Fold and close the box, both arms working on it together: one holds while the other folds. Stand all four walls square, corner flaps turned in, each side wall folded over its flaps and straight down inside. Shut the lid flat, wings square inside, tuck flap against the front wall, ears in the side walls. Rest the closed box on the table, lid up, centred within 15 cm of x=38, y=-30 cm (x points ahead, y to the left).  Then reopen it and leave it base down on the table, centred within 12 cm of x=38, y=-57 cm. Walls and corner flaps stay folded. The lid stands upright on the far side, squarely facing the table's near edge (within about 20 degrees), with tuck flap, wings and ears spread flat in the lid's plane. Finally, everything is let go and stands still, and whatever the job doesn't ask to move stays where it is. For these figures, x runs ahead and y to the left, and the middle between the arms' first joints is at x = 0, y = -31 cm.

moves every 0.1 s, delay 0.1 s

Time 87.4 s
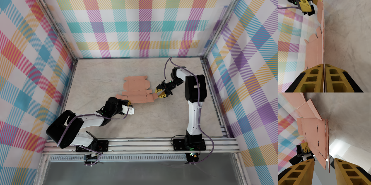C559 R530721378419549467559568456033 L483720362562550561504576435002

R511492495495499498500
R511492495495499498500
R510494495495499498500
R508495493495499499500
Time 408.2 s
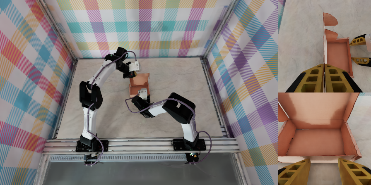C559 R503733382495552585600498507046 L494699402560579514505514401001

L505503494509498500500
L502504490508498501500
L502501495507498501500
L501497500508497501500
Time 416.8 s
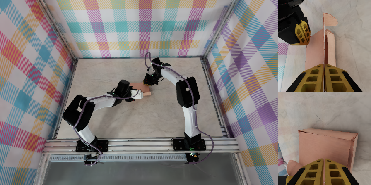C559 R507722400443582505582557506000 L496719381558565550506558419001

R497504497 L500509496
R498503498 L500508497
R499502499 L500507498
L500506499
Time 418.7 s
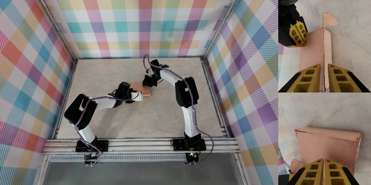C559 R506725397443582503582557505000 L495724379557566549504557418015

R500504499 L501497501501500500506
R500504499 L501498500
R501504499
R501503499
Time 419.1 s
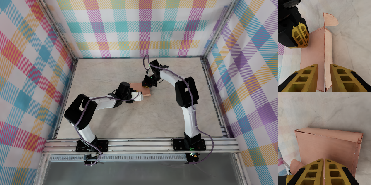C559 R505726398443582503582557505000 L495723380557566549504557418020

R501504498
R501502499
hold
R500498501
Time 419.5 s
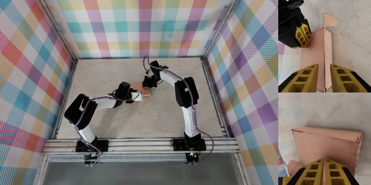C559 R505727397443582503582557504000 L496723379557566549504557418020

R500498501
hold
R501498500
R501498500
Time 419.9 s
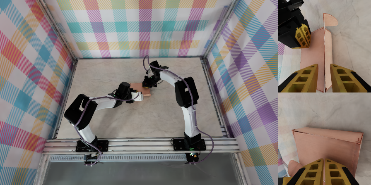C559 R505727397443582503582557504000 L495724379557566549504557418020

R501498500
R501498500
R501497500
R500497501
R500497501
R500497501
R500497501
R500497501
R500497501
R500497501
R500497501
R500497501
R500497501
R500500501 L500498501
R500502501 L501498501
R500504501 L501498501
R500506501 L501498501
R500507501 L501498501
R501510500 L501498501
R501510499 L501498501
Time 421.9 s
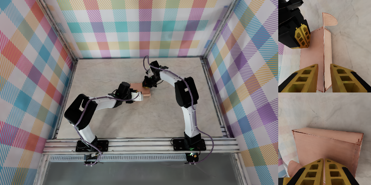C559 R505727397443582504582557505000 L495724379557566549504557418020

R501509499 L500498501
R501508499
R501507499
R501508499
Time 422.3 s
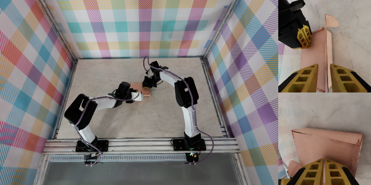C559 R505728397443582504582557505000 L496723379557566549504557418020

R501507499
R501506499
R501506499
R500500500500500500500
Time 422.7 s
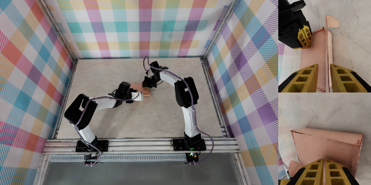C559 R505728398443582504582557505000 L496723379557566549504557418020

hold
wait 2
L490500498502500499508
L480501495503499498508
L469502493503501496506
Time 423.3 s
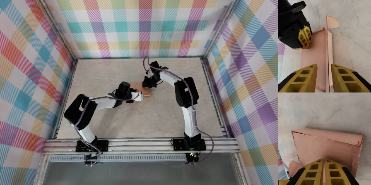C559 R505728398443582504582557506000 L495722379557565550504559419028

L463506494502502495500
L467506496501504494500
L481504495501505495500
L487503494501506495500
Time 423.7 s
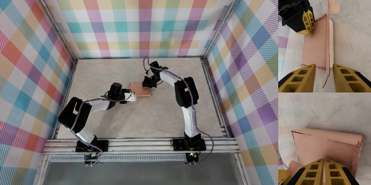C559 R505728398443582504582557506000 L483723379558563552507559420029

L489504494501506495500
L487507494500505496500
L488508494500505496500
L490507493500505497500
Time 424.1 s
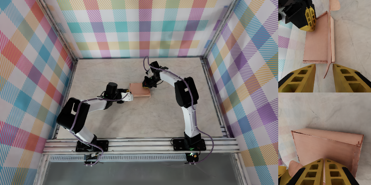C559 R505728398443582504582557506000 L480723380562560550507560420029

L491507493500504497500
L492509494499504497500
L492511494499504497500
L493511494499503497500
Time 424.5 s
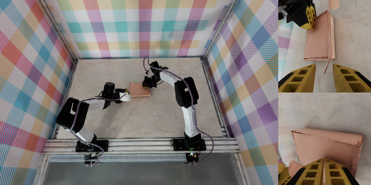C559 R505728398443582504582557506000 L478722380564559550506560421029

L495512493499503497500
L497513492498502498500
L497514492497502499500
L497514492497502499500
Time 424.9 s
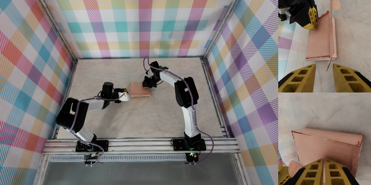C559 R505728398443582504582557506000 L477722380566557550506562422029

L497514492497501499500
L497514493497501499500
L499511496
L500506499
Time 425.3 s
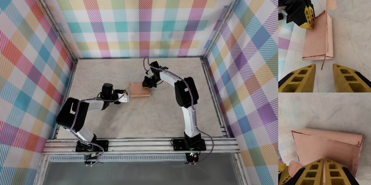C559 R505728398443582504582557506000 L476724379567557548506560420029

hold
hold
hold
hold
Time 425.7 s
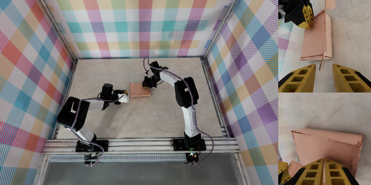C559 R505728398443582504582557506000 L477725379567557548506560420029

hold
L497505498500499502500
L496509496
L496511493500499502493
L496511493501499502493
L499508494502499502490
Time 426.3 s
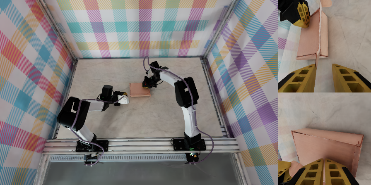C559 R505728398443582504582557506000 L476728376567558547505559419023

L501505496502499501494
L505503498502499501489
L506502499502498501492
L508502499502498502494
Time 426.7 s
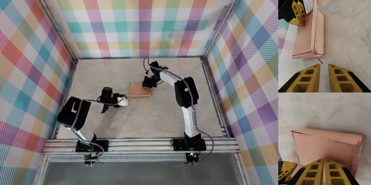C559 R505728398443582504582557506000 L476730374567558547505560420009

L509501500
L507500502500498501493
L506500503500497501495
L504499504
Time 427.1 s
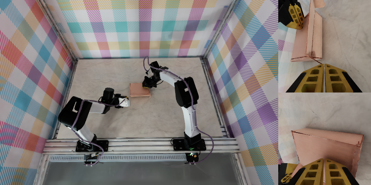C559 R505728398443582504582557506000 L477730374567558547504561420000

L504498504
L504497504
L503497504
L504497504
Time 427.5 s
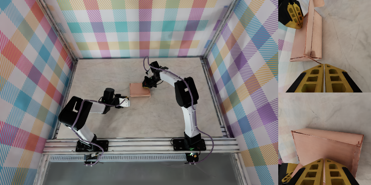C559 R505728398443582504582557506000 L478731373566558547504560420000

L503497504
L502496505
L501496505
L501496504
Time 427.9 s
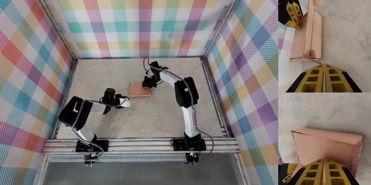C559 R505728398443582504582557506000 L478731374565559548505560420000

L502497503
L501498502
L501498501
hold
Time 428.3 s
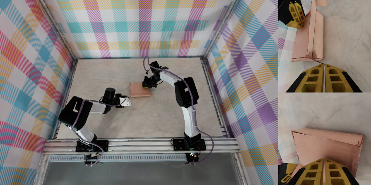C559 R505728398443582504582557506000 L478730375565558549505561421000

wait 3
L501500500
L502500499
L503500499
L504501499
L504501500
L503501501
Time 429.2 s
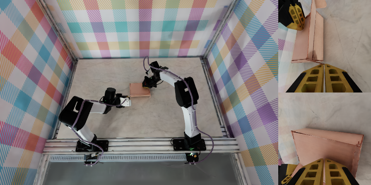C559 R505728398443582504582557506000 L480730374565558548505561421000

L502501501
hold
hold
hold
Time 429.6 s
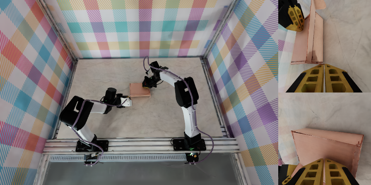C559 R505728398443582504582557506000 L480730374565558548505561421000

hold
hold
hold
hold
L500500500
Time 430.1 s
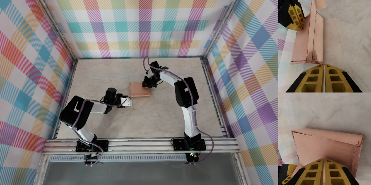C559 R505728398443582504582557506000 L480730374565558549505561421000

L501500500
L502500500
L503500500
L502500501
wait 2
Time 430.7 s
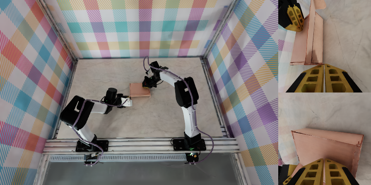C559 R505728398443582504582557506000 L481730374565558549505561421000

hold
hold
hold
L500499500
L501499500
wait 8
L495499499
L490498498
L482489498498500499500
L475480496496501499500
L477471509489501498500
L485468522483503497500
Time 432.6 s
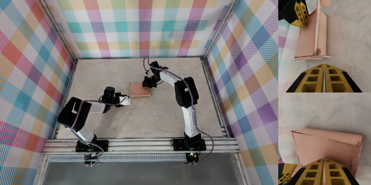C559 R505728398443582504582557506000 L477727376564558550508559420000

L501480529479504497500
L509501523475504498500
L513524510471505500500
L515532503472503501500
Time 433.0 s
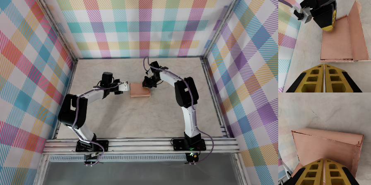C559 R505728398443582504582557506000 L478714393566559545510553416000

L517525501476502501500
L517519499480502500500
L516516497483502500500
L512516495485501500500
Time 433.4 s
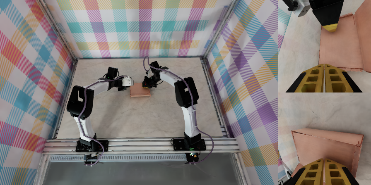C559 R505728398443582504582557506000 L484719399566567534509538408000

L508515493486501500500
L507516492488501500500
L506517491489502500500
L505517491490502500500
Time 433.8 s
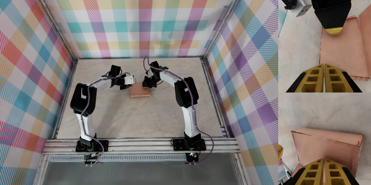C559 R505728398443582504582557506000 L486721401566569531510533406000

L505517491491502499500
L506516492491502499500
L505514492492502499500
L504511492493502499500
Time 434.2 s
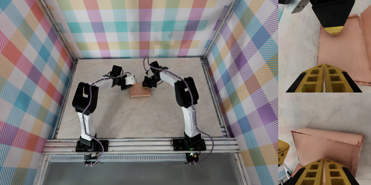C559 R505728398443582504582557506000 L488723402565570529510530405000

L502509490494502499500
L501508490494502499500
L501508490494502499500
L501508490494502499500
L501508490494502499500
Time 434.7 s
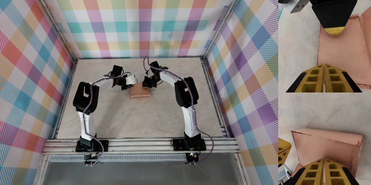C559 R505728398443582504582557506000 L488724401566570528510529405000

L501507492495502500500
L500505494497501500500
L500502497
hold
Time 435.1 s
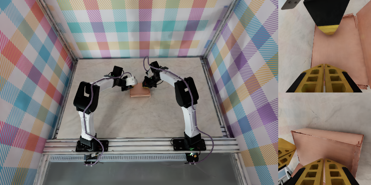C559 R505728398443582504582557506000 L488726399566571524509525403000

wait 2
L500502500
L500504500
L500506500
L500508500
L499510500
L499511500
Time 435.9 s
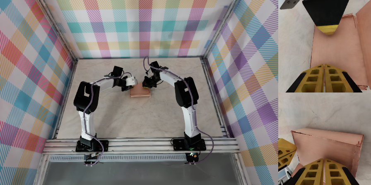C559 R505728398443582504582557506000 L488726399566571524509524403000

L500511501
L500511501
L499510500
L499508499
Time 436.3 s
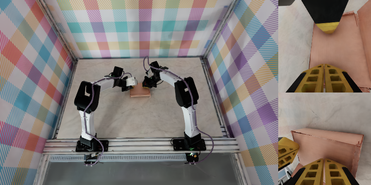C559 R505728398443582504582557506000 L488728399566571524509524403000

L499507499
L499507499
L499507499
L499507499
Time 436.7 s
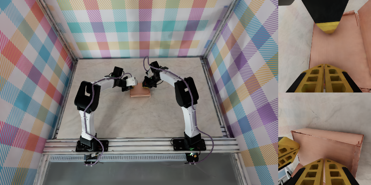C559 R505728398443582504582557506000 L488728399567571524509525403000

L498507498
L500500500500500500500
hold
hold
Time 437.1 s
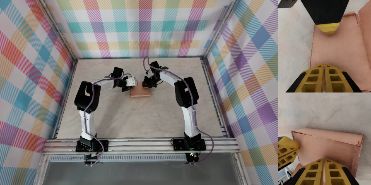C559 R505728398443582504582557506000 L489728400568569525508526404000

hold
R500490500 L500501500
R500480500
R505474499503502498500
R511471498507504495500
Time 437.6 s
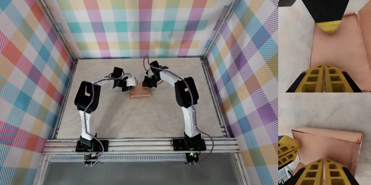C559 R505726397443582504582557505000 L489728400568569525508526404000

R516469496509506493500
R519469493510506492500
R521478487512507491514
R524488483514508490507
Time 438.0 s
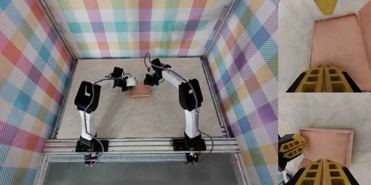C559 R509718396448585513586551506001 L489728400568569525508526404000

R524492482517508490505
R522489489521509490500
R521484495524509491500
R521483498525509492500
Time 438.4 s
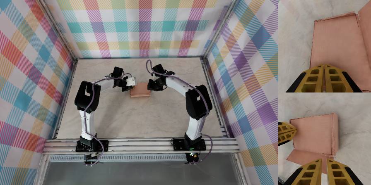C559 R518717385461589526592539506006 L489728400567570524508525404000

R516487496525509492507
R511492494525508492507
R507495491524508491507
R506494491525508492500
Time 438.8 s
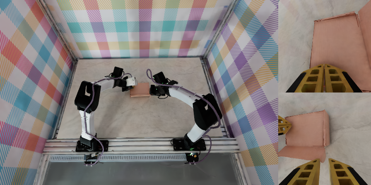C559 R521717379470587540595529508013 L489728400567570524508525404000

R508492493526509492505
R509491493526509493500
R504496496527509493500
R500502498527508494500
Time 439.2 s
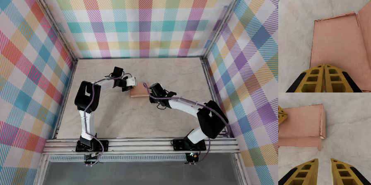C559 R522720370482580557598514511018 L489728400567570524508525404000

R499500504522508497500
R499500506521508498505
R499500508521508498505
R498507502519506497500
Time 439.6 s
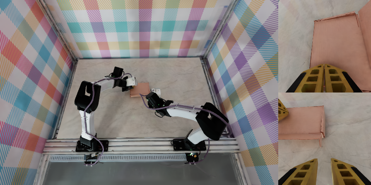C559 R521722368487571569599508511022 L489728400567570524508525404000

R500507502515506497500
R502504508513506499500
R502501512512506500500
R503504512511505499500
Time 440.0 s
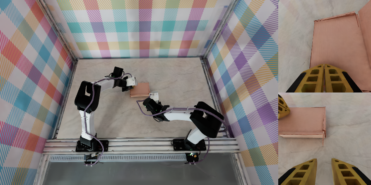C559 R519725367490563577599502510023 L489728400567570524508525404000

R503506510510504498500
R502506509510503498500
R502506508509502497500
R502504507508502497500
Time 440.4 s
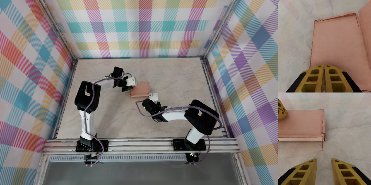C559 R519727369493560580600501509023 L489728400567570524508525404000

R503502505507502498500
R504500504506502499500
R505500503505502499500
R506501502504502498500
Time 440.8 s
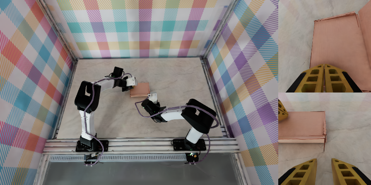C559 R518727370493557582600500509023 L489728400567570524508525404000

R506502501504502498500
R505502501503501498500
R502501501
hold
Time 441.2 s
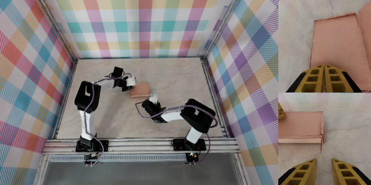C559 R520728370495555583600498508023 L489728400567570524508525404000

R499499501
hold
hold
hold
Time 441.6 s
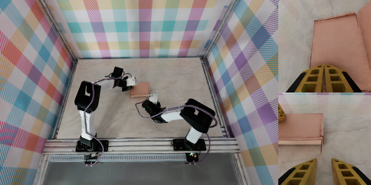C559 R519727371495554584600498507023 L489728400567570524508525404000

R497488497493500504487
R494475494487500507487
R490468498484499510490
R487464503484499513500
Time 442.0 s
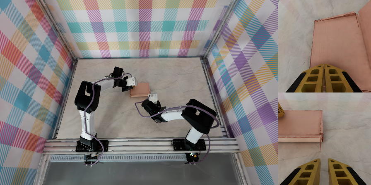C559 R518724370493559580600500508008 L489728400567570524508525404000

R491473504483499512493
R495483501481498509500
R490486508479497512500
R484484517478496516500
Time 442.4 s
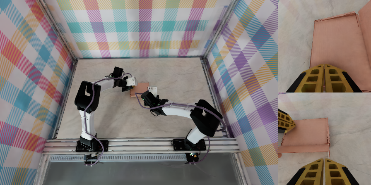C559 R516718373489567573599509507000 L489728400567570524508525404000

R484493521476495517500
R485509517474493516500
R489525503476492512500
R490528494480492510500
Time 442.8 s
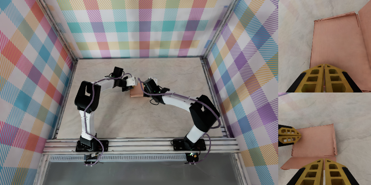C559 R513717383478578559597524504000 L489728400567570524508525404000

R490518488487494508500
R491509487492495507500
R493505486495497505500
R496506486496498505500
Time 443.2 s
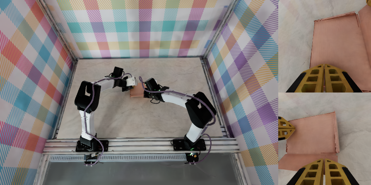C559 R513723381474582551596527505000 L489728400567570524508525404000

R495505487499499505500
R493503488501500506500
R493498491502500506500
R493494496504501507500
